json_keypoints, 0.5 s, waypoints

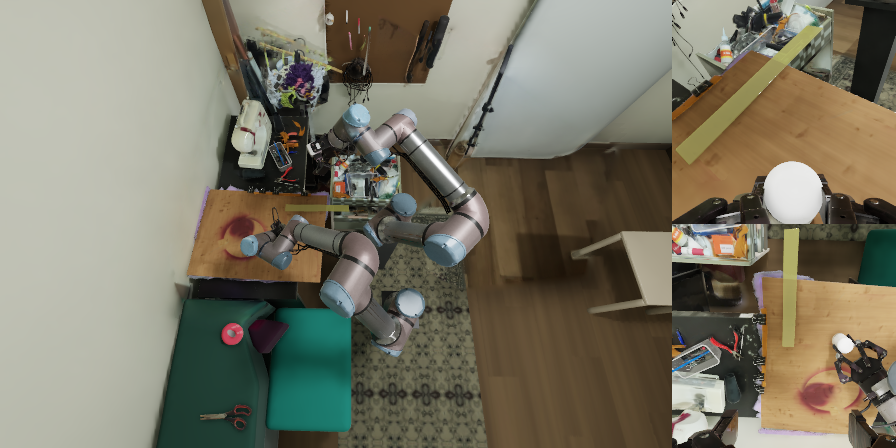R 378 -276 425, 49 0 -87, -1 100 -1, 88. L 510 -120 68, -37 -48 -80, -61 77 -18, 42. Camera 284 394 1450, 1 -38 -93, -100 -2 0
{"right": {"points": [319.7, -275.6, 529.8, 379.2, -329.3, 425.6, 377.7, -221.7, 424.8]}, "left": {"points": [554.0, -62.4, 163.6, 490.7, -95.7, 62.4, 528.4, -143.9, 73.7]}}

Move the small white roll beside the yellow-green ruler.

{"left": {"points": [518.8, -123.3, 150.0, 452.0, -164.3, 58.5, 466.5, -181.5, 58.4]}}
